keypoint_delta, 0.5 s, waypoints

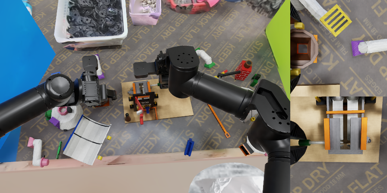R 75 801 433, -6 99 14, -13 -15 98, 12. L -180 826 372, -3 97 26, 99 0 13, 89. Camera 873, 0 91 42, 100 0 0

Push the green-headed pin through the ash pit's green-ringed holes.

R490500499499498513502501490 L500500500459500495540500505
